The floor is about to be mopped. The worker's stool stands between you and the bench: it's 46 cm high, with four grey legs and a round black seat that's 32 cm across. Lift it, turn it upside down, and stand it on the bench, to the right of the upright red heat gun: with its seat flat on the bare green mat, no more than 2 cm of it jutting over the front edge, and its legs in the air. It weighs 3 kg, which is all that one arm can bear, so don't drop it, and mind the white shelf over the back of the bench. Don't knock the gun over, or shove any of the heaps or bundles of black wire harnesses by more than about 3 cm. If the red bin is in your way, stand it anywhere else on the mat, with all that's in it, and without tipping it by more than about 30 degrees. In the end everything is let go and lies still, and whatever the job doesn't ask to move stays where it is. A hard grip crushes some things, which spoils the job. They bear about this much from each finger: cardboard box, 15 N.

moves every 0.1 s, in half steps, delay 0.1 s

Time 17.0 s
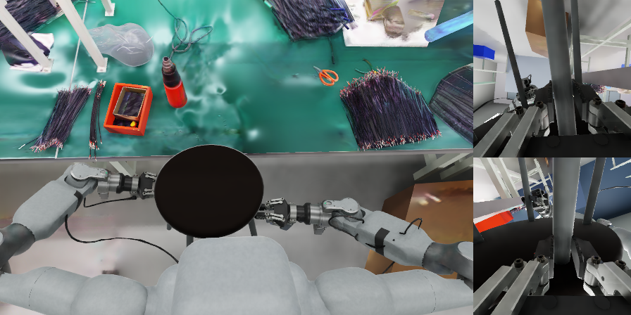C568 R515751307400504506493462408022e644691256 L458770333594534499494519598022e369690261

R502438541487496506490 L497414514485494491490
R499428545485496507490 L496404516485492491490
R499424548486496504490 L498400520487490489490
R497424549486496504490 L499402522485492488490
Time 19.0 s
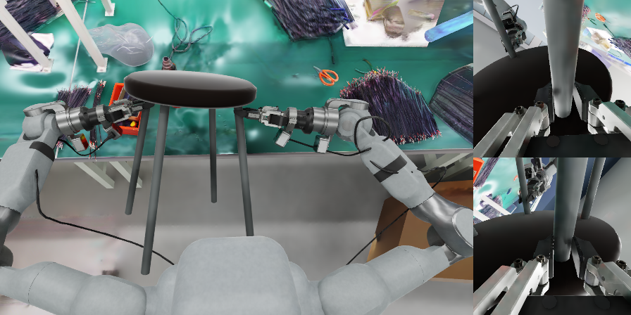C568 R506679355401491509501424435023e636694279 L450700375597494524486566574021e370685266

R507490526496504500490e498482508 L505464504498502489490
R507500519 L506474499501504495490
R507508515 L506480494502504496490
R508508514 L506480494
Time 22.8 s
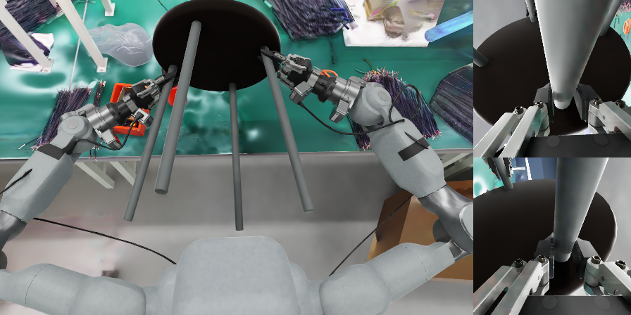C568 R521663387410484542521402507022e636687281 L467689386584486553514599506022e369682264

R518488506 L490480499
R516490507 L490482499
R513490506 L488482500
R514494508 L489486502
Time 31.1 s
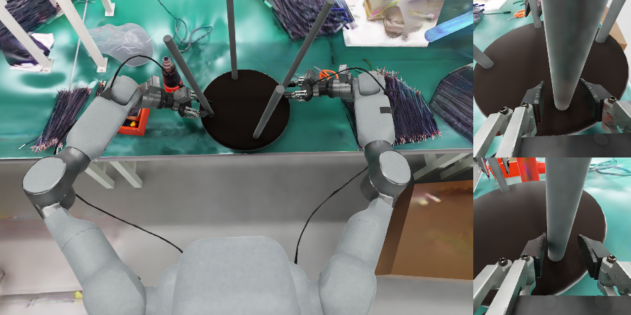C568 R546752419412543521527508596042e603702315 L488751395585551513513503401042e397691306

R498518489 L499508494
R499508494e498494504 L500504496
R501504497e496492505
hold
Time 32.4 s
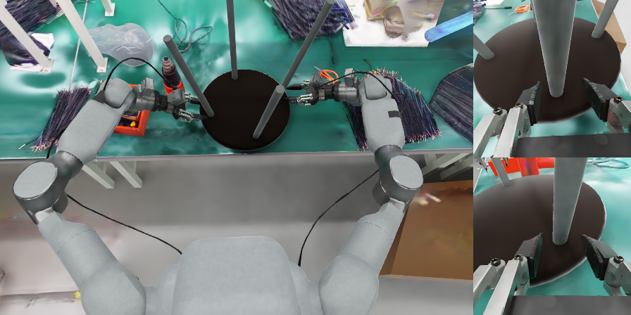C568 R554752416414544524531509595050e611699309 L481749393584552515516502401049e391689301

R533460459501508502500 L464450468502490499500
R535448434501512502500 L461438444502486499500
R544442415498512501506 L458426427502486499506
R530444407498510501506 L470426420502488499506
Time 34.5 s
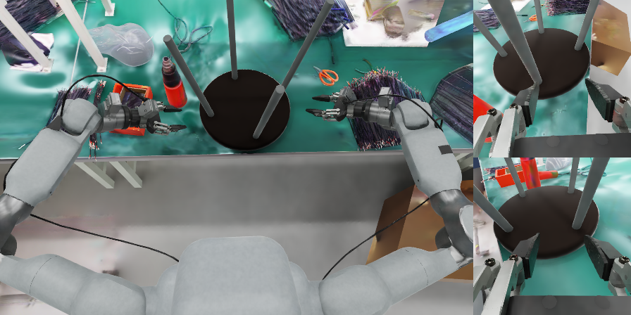C568 R569735395418544537545509589056e638690277 L467730374581552528532503405056e372682273

hold
hold
hold
hold
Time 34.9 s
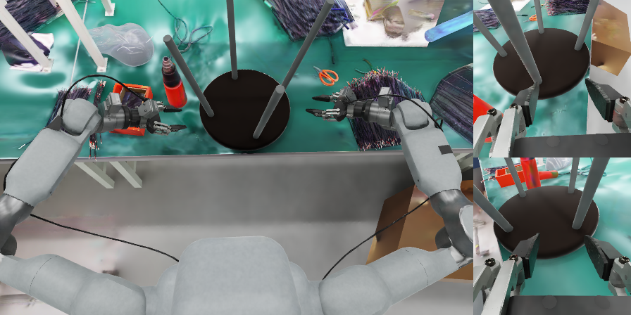C568 R569735395418544537545509589056e638690277 L467730374581552528532503405056e372682273

hold
hold
hold
hold
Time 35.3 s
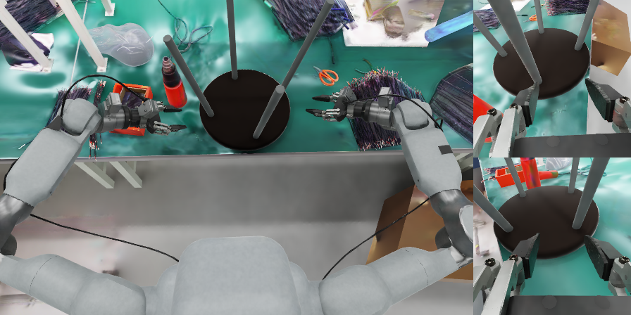C568 R569735395418544537545509589056e638690277 L467730374581552528532503405056e372682273

done
